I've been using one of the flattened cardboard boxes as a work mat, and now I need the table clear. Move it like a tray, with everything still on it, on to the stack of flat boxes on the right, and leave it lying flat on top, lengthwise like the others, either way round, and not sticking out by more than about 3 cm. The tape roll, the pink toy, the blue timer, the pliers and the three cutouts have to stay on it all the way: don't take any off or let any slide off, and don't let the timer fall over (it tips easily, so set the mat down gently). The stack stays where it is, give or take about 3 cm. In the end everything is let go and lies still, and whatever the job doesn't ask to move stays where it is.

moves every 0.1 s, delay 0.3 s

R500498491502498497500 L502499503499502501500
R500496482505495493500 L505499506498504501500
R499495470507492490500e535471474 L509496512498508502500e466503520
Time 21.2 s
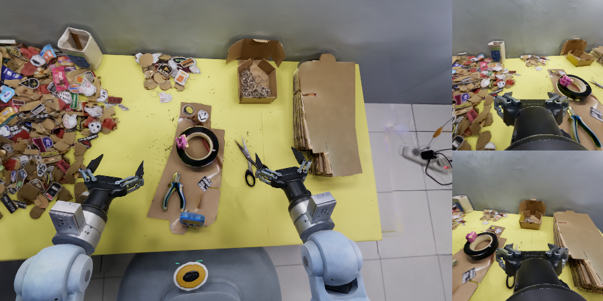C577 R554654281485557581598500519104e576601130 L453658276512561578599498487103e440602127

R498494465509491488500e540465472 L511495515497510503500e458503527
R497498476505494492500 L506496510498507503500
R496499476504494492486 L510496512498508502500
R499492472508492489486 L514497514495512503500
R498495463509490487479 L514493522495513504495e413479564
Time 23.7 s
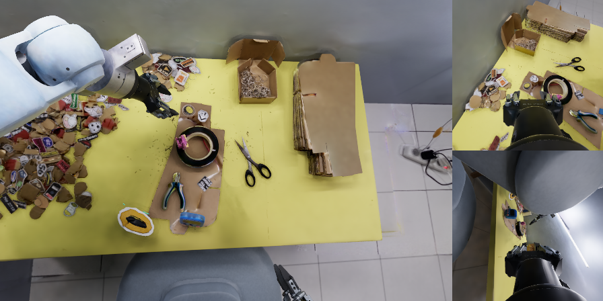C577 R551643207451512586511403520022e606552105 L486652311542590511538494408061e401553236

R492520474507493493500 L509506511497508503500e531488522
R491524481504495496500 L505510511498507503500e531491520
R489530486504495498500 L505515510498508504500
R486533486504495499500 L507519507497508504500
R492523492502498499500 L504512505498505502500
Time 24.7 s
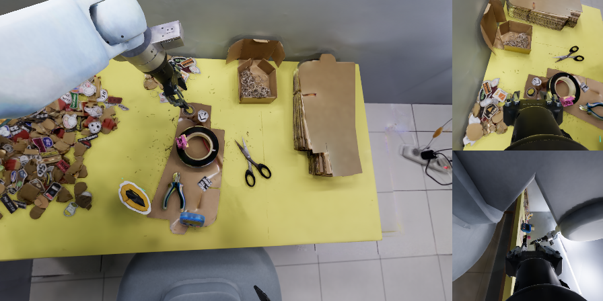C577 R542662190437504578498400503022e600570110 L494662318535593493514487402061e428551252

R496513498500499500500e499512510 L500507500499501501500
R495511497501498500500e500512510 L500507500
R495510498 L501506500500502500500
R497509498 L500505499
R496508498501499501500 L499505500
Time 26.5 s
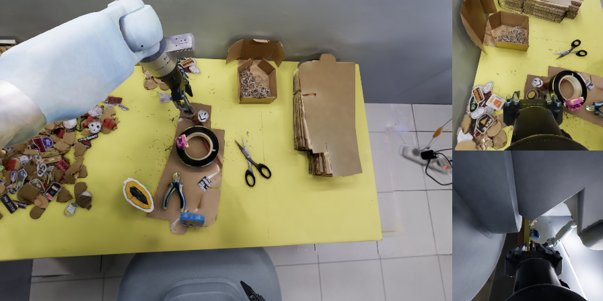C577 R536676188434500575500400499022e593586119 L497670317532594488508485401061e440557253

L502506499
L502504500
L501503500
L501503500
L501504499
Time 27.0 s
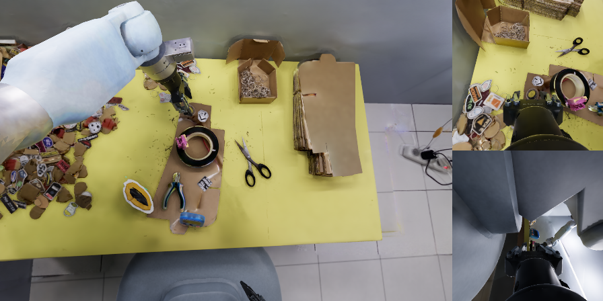C577 R536676188434500575500400499022e593586119 L496673317532594488509485402061e441559252

L502503499
L502504499
L501505498
L500500500
hold
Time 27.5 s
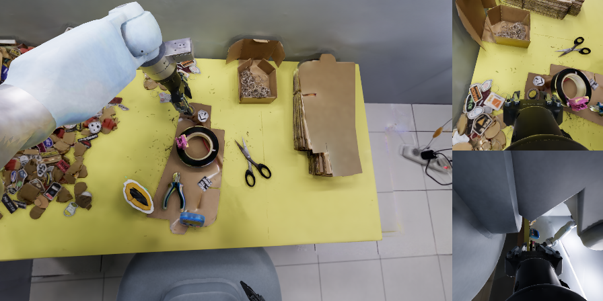C577 R536676188434500575500400499022e593586119 L496674318533594489509485401060e442560252

hold
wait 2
L501500498
L501500497
L501500494
L500500493
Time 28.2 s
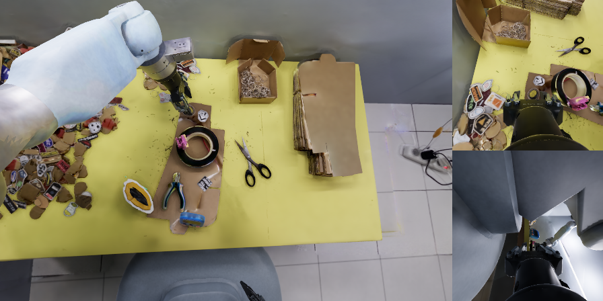C577 R536676188434500575500400499022e593586119 L496674318532594489508485401060e442560252

L500500491
L501500491
L500502491500499499500
L499503491
L497505490499498500500
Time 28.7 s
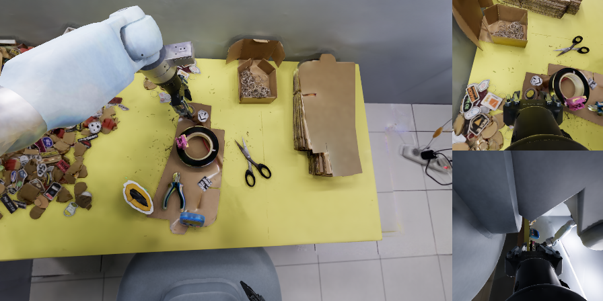C577 R536676188434500575500400499022e593586119 L496674315532594489508486401060e438559252

L496504490499497500500
L495503489
L493503488498498500500
L494503488e486505494
L493503489499498500500e484504493
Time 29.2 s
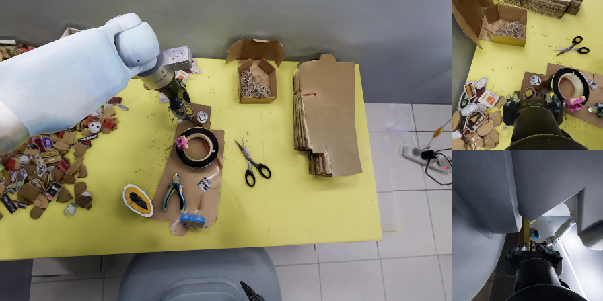C577 R536676188434500575500400499022e593586119 L495674313533594491511487402061e432558250

L494502488499497500500
L494502488499497500500
L495501488499497500500
L495501489
L495501489499498499500
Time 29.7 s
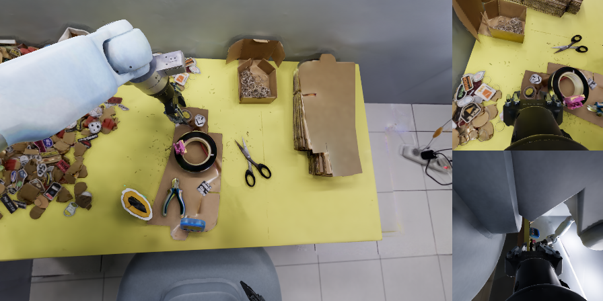C577 R536676188434500575500400499022e593586119 L492674310533594492515486402061e426559248

L495501489499497499500
L495502489499497500500
L496502489
L496502489499498499500
L495501489499497499500
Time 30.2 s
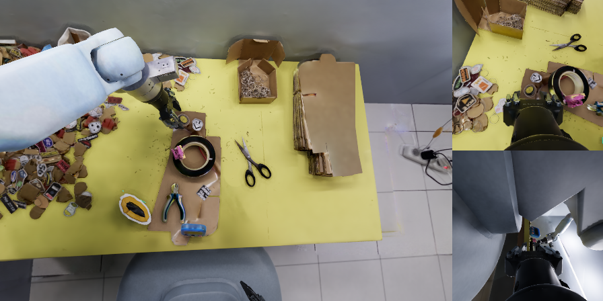C577 R536676188434500575500400499022e593586119 L489674307533594493519486403061e420558246

L495502488499497500500e490494497
L496501489e492492499
L496501491
L496501492499498500500
L496503492
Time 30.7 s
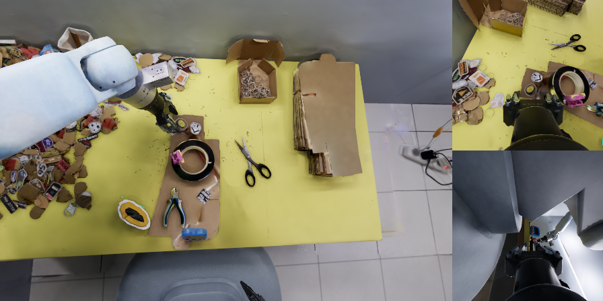C577 R536676188434500575500400499022e593586119 L487674303534594495523486404061e415558244

L497503492
L497503492499498500500
L496503491e495493500
L497503492e497493501
L497502493
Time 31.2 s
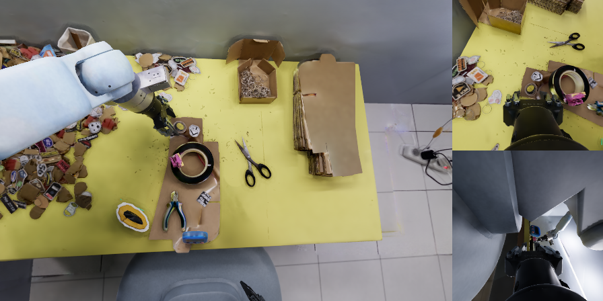C577 R536676188434500575500400499022e593586119 L485674301534594496525486404061e412556243

L498502495
L499502495
L500500500500500500500
hold
hold
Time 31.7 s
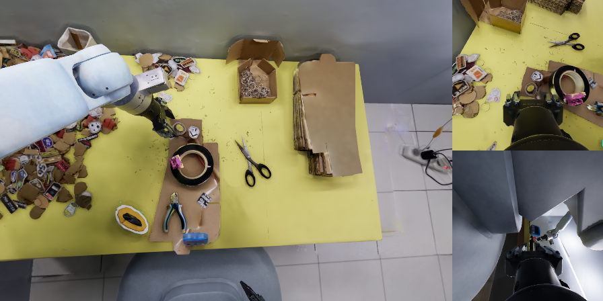C577 R536676188434500575500400499022e593586119 L485674300534594496526486404061e411555243

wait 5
L500500499
L499500498
L498500496
L498500495
L498500494e498493501
L499501494e499492502
L497502494
L497501493
L497501492
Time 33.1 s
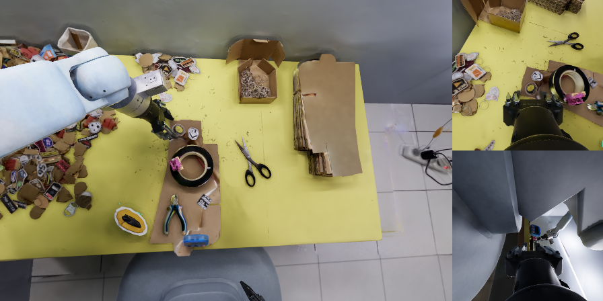C577 R536676188434500575500400499022e593586119 L484674299534594496527486405061e410553243

L498501493
L498502493e499494502
L498502493e499492502
L497502492
L498501492
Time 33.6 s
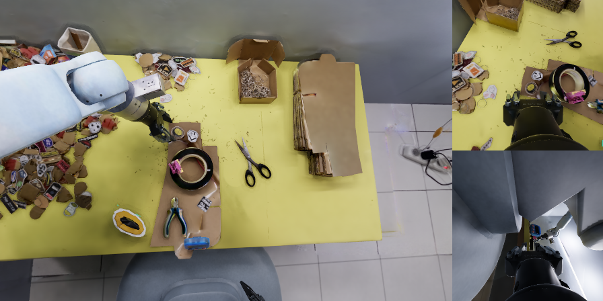C577 R536676188434500575500400499022e593586119 L483674297535594496526487404061e409552242

L497501491
L497501491
L498501492e499493502
L498501493e500491503
L498501493
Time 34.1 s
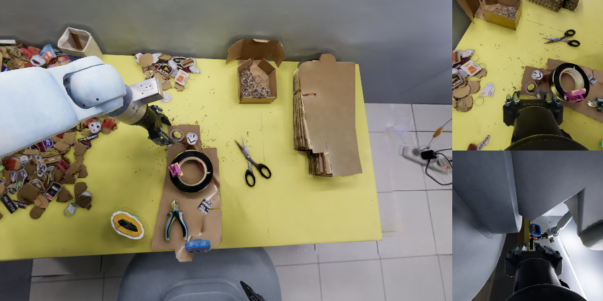C577 R536676188434500575500400499022e593586119 L482674295534594496526487404061e408550242

L499501493
L499501492
L498500492
L498500492
L498500492e499492502
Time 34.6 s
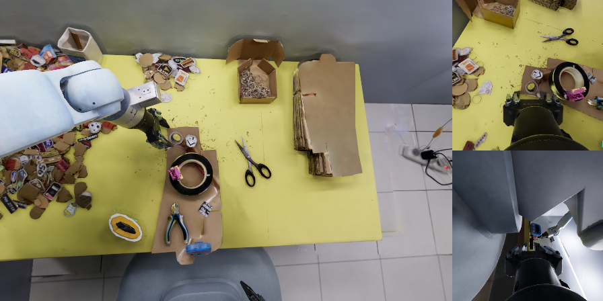C577 R536676188434500575500400499022e593586119 L481674292534594496526487404061e407547243

L498499493e500490503
L498500493
L500501494
L500501494
L499501493
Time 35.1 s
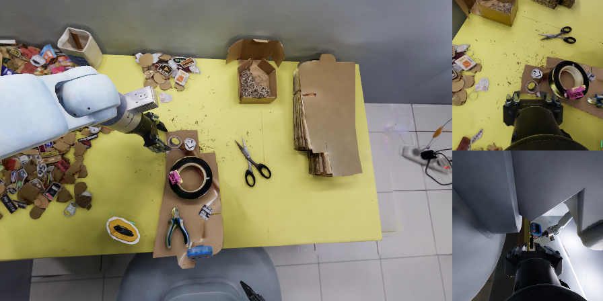C577 R536676188434500575500400499022e593586119 L480674290534594496527486405061e406545242

L499500492
L499500493e501492502
L499501494e503492504
L500502496
L501501497
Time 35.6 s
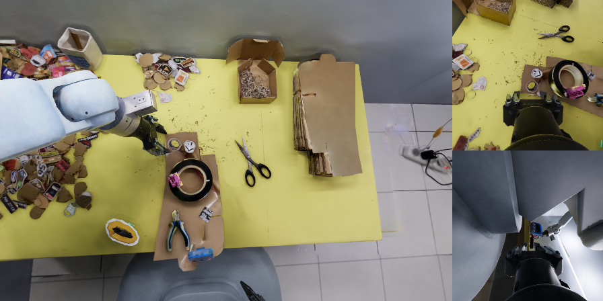C577 R536676188434500575500400499022e593586119 L479674288535594496527486405061e405544242

L501500497
L501500497
L500500500
hold
hold
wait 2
